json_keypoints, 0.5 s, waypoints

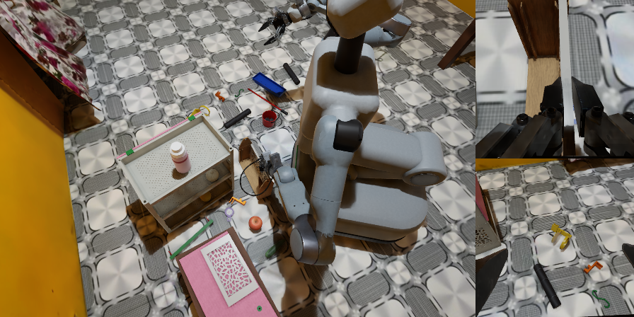R 302 -449 534, 77 31 -57, 39 -92 2, 101. L 213 16 158, 39 -59 -71, -84 -55 0, 9. Camera 208 707 1366, 9 -49 -87, -98 -18 0
{"right": {"points": [209.7, -485.8, 602.3, 278.1, -393.1, 533.0, 324.9, -505.1, 535.8]}, "left": {"points": [166.0, 86.7, 242.2, 201.0, 7.9, 157.5, 225.2, 23.9, 157.6]}}

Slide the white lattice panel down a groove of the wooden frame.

{"left": {"points": [165.9, 85.0, 232.8, 204.4, 8.2, 148.5, 221.2, 19.1, 148.5]}}
